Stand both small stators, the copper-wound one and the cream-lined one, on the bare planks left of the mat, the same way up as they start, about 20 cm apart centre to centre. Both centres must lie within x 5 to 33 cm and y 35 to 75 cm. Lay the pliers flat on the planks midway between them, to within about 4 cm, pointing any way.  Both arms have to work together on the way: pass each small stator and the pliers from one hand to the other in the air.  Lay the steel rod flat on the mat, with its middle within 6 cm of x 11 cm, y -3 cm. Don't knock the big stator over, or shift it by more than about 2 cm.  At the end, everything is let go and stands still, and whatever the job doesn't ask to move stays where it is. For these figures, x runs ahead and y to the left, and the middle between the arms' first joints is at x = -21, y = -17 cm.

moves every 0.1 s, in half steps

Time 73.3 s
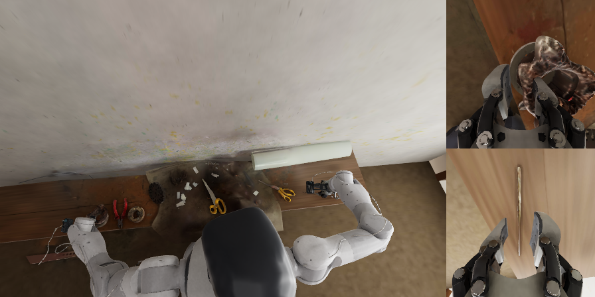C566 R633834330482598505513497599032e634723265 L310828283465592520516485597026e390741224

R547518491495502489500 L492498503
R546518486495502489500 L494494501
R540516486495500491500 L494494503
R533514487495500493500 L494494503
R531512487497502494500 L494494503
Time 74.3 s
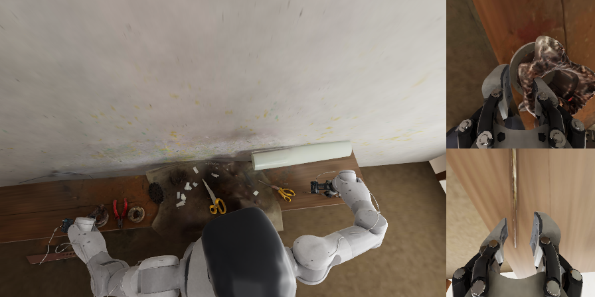C566 R642837330488599503511498599032e632725269 L310828283465591520516485597026e390741225

R519508486496502496500 L494494501
R517506486496502496500 L494494501
R515506485 L496494502
R515506487 L496494502
R515506487 L496494502
R515506487 L494494501
R517506486 L494496499
R517506486 L496496500
R511504489 L496496500
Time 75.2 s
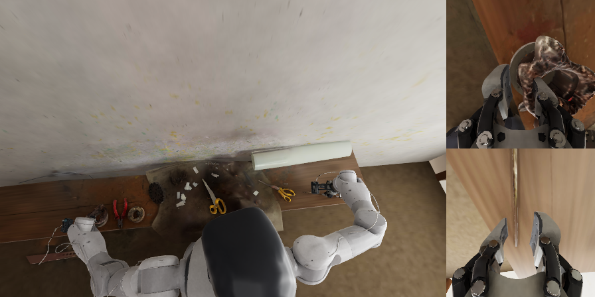C566 R643838330489599503512499599032e632725269 L310828283465591520516485597026e390741225

R511504491 L496496500
R511504491 L498496502
R509504491 L498496502
R509504491 L498498502
R509504491 L496498500
R509504491 L496498500
R509504491
R509504491 L498496502
R507502493 L498496502
R504502496
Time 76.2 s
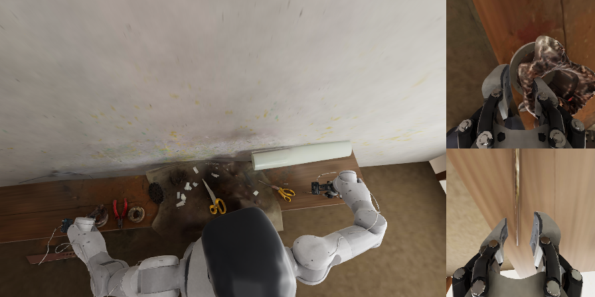C566 R644838329490599502512499599032e632726269 L310828283465591520516485598026e390741225

hold
hold
hold
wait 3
R500506498 L500504500
R500512498 L500508500
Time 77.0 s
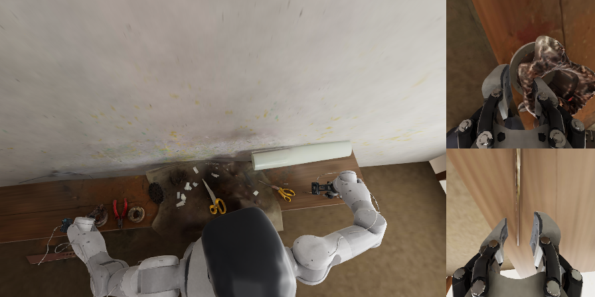C566 R645839328490599502512500599032e632726269 L309827284464591520516485597026e390741226

R498522496 L500518498
R498530496 L502528498500502500490
R498530496500498500500 L504532496
R500528498 L504532496498502500490
R502524500 L502532498
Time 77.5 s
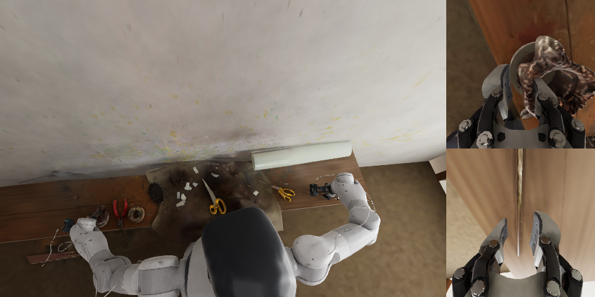C566 R644846328490599502512499599032e630730272 L309833283464591521518485597026e390742229

R502524498 L502532498
R502518500 L504530498498502500490
R502512498 L504530498
R502506500 L504524498
R500506498 L504518498
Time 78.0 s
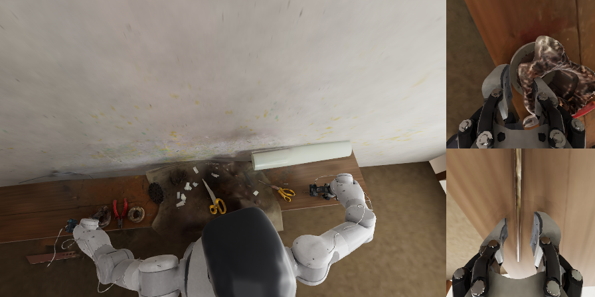C566 R644848328489599502512499599032e628732274 L308838283463591520519486597026e391743235

R500506498500498498467e497496510 L504510498498500500518
R500506498500498498467e497496510 L506510499498500500518
R500506500498496498480 L508510497498502498515
R496504498 L513514491
R496504498 L511516487
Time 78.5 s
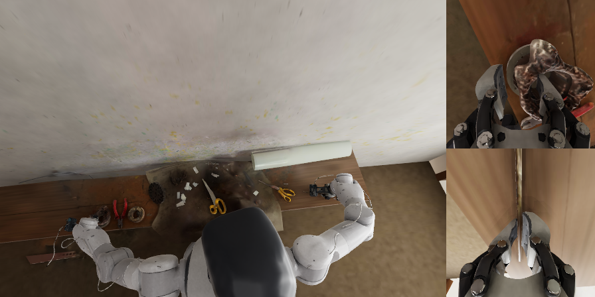C566 R645849328490599502512500599005e628731275 L307837285463590522520485597042e391742236

R496504498 L511518487
R496504498 L513516489
R496496498 L515508489
R496490498 L515502487
R498470498 L517486486
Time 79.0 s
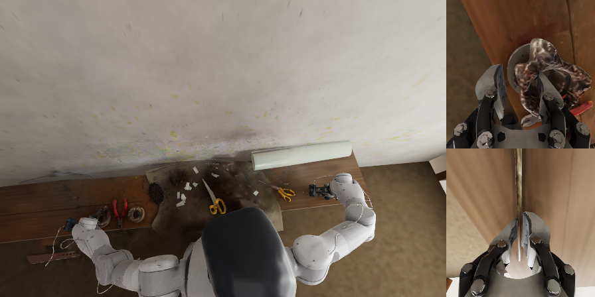C566 R644847327490599501511501599005e629730274 L308835284463590521520485597042e391742233

R504454502 L522474484
R501446506 L520466484
R497446508 L520468484
R497460508 L517480486
R497472508 L517494488
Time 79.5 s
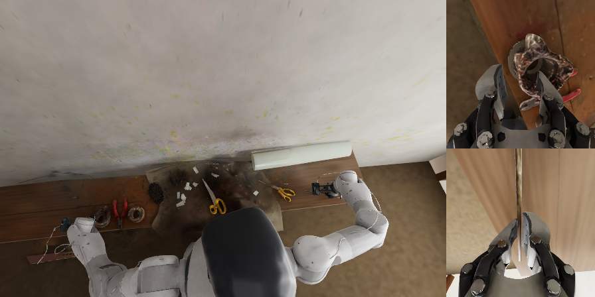C566 R644837327490599501511501599005e633724269 L310825283462590521520486597042e389740222

R500486504 L515508487
R502494504 L513514487
R500496502 L511516487
R500496502 L511516487
R502496502 L511516487
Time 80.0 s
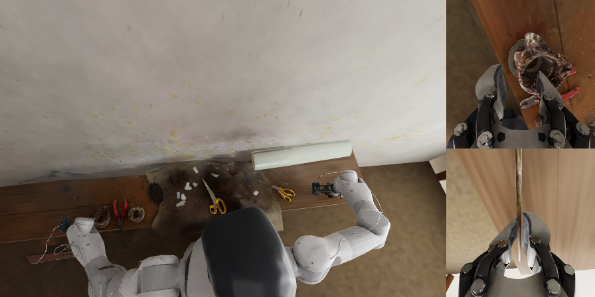C566 R644836327490600501511500599005e633723268 L310824283462590521521486597042e389739220

R502496504 L511518487
R502498504 L511518489
R502498502 L511518489
R500498502 L511518489
R500498504 L511518487
R500498504 L511518487
R500498502 L511518487
L511518487
R492498503 L515512487
R484496502502502500496 L515502489
R462496498502504500496 L517482494
R448496497502506500496 L519468494
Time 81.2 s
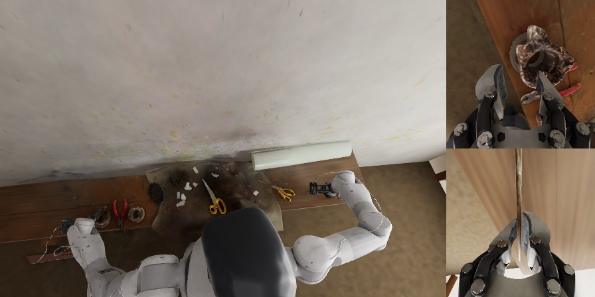C566 R639836327491600501514500599005e634722267 L313822282464591520520486597042e389738217

R432498497500506502496 L523456492
R428496497500506502496 L527450493
R426496495502504500496 L525454494
R428496495502506500496 L523460494
R426496495500506502496 L517474494
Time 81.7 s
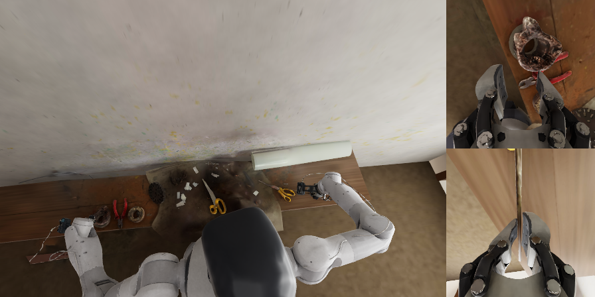C566 R623835326491600502520500598005e635721265 L318811281464591520520486597042e389734208

R426496497500506502496 L511484495
R426496497502506500496 L506496497
R422496496502504500496 L504500496
R422496494500504502496 L504504496
R424496497500506502496 L504504496
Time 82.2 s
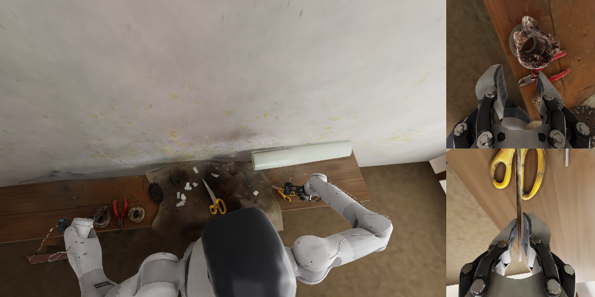C566 R604835324491600502528500596005e634722267 L319809280463591521520486597042e389733207

R426496497502506500496 L504504496
R424496495502506502496 L502504496
R422496494500506502496 L502504498
R424496497500506500496 L502504498
R422496496502504502496 L502504496
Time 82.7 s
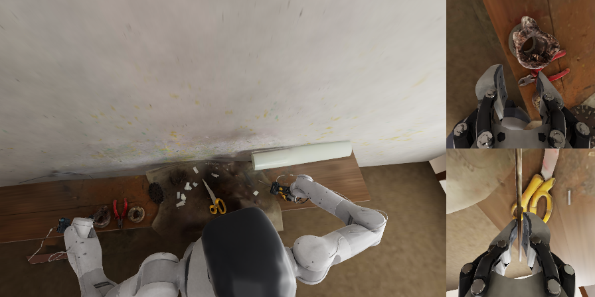C566 R585835323491600504534500594005e631726271 L319808281463591521521486597042e389733207

R424496495502504502496 L502506496e506510501
R426496495500506500496 L502506496e506510501
R424496495500506502496e480532518 L504504498
R424496495500506502496e478534518 L502504496
R424498493500508502496 L502506496
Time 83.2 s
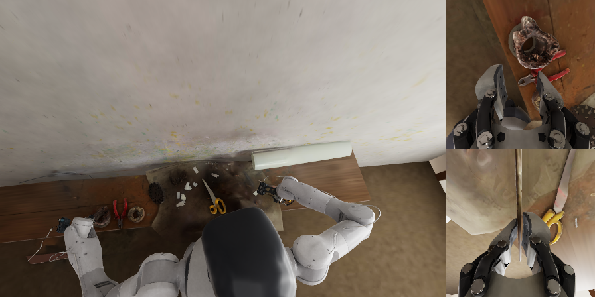C566 R567834321491600504541500591005e626732277 L319808281464591521520486597042e390734207

R422496496502506502496 L502506496
R424496495502506500496 L502504496
R424496495500506500496 L502504496
R424496495500506502496 L502506496
R426496497500506502496 L502506496
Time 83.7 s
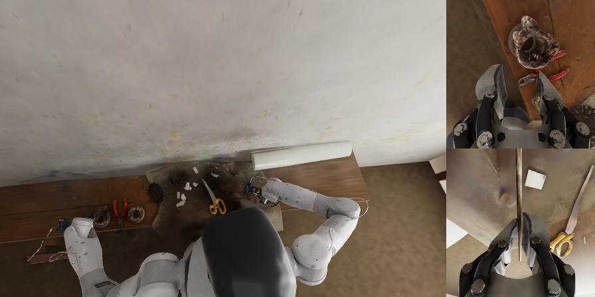C566 R548834319492600505546500589005e618739284 L319808281464591521520486597042e390734207

R428496495500508502496 L502504496
R428496497502508500496e458536518 L502504496
R428498495500506500496e454536518 L502506496
R426498495500506502496 L502506496
R428496497500508502496 L502504496
